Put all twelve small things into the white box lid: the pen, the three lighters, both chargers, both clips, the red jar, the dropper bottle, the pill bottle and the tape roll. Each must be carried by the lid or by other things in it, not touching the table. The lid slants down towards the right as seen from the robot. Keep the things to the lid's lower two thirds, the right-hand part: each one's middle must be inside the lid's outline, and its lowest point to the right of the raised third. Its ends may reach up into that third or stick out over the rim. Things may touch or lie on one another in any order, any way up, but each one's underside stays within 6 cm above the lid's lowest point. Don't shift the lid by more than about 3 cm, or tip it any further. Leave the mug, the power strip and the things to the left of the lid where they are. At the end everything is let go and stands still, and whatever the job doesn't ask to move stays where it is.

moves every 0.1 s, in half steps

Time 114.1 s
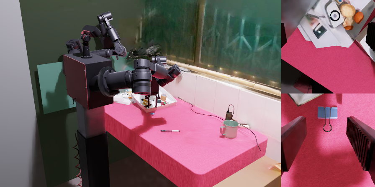C520 R526700719500600501600500509048e540619642 L445628797522595521596484476086e469598747

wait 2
R500504500
R500508500500502500500
R500518500
R500526500
R501530498
R501530498
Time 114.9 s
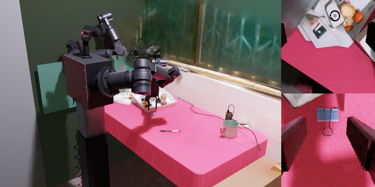C520 R526704719500600501600500507048e540621641 L445628797522595521596484476086e469598747

R498530499
R498530499
R500530500
R500530500
R498522499
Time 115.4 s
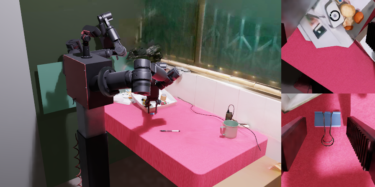C520 R526712719500600501600500507048e539624641 L445628797522595521596484476086e469598747

R500516497
R500508500500500500495
R500504500500500500495
R500502500500500500492
R500500500500500500492
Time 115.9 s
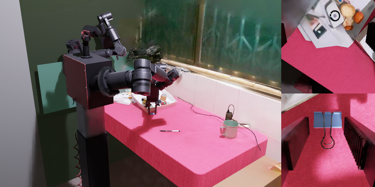C520 R526713719500600501600500507040e539625640 L445628797522595521596484476086e469598747

R500500500500500500492
R500500500500500500492
R500500500500500500492
R500500500500500500492
R500500500500500500492
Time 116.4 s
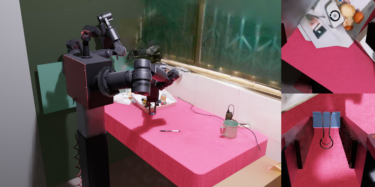C520 R526713719500600501600500507031e539625640 L445628797522595521596484476086e469598747

R500500500500500500495
R500500500500500500495
R500494500500500500506
R500488500
R500490500
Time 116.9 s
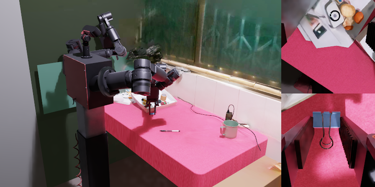C520 R526713719500600501600500507030e539624640 L445628797522595521596484476086e469598747

R500494500
R502484501
R499474502
R499470502
R502470501
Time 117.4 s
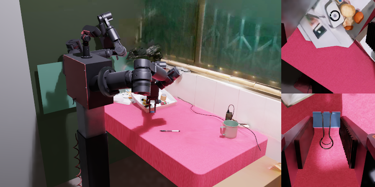C520 R526709718500600500600500508031e539623641 L445628797522595521596484476086e469598747

R502470501
R500470503
R500470503
R502470501
R501472506
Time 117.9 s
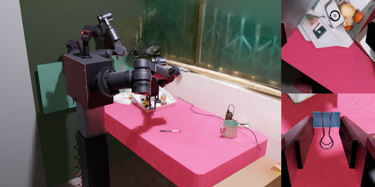C520 R526701719500600500600500508031e540620642 L445628797522595521596484476086e469598747

R501470508
R502470511
R502472511
R501484506
R500494503
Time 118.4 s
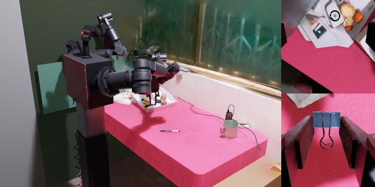C520 R527695721500600501600500507031e539616643 L445628797522595521596484476086e469598747

hold
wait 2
R501502506502504501500e500500500
R500506523506516502500e497500500
R502510544511532506500e496500502
R503514562516542509500e496500502
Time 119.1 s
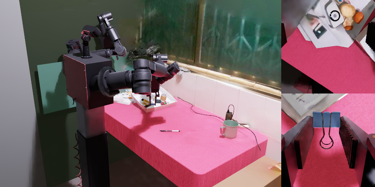C520 R527696725499600505600502495031e539615644 L445628797522595521596484476086e469598747

R505516574518552513500e496502502
R509516582520558517500e496502502
R514516582520560517500e496502502
R519514579518560519500e496502502
R520512570517554518500e496502502
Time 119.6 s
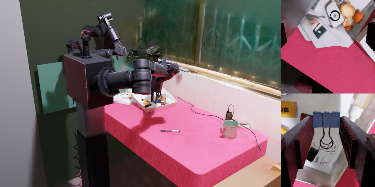C520 R530699747493596525581521446031e538615644 L445628797522595521596484476086e469598747

R521510558514546515500e496500502
R518508543510536513500e496500502
R510504523507522508500e499500502
R504502508503506502500e499500502
hold
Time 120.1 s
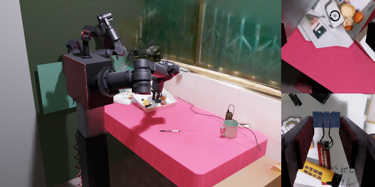C520 R532701757491593536561534428031e537616644 L445628797522595521596484476086e469598747

hold
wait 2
R499512502
R499522504
R499526504e480490510
R498516503e483490510
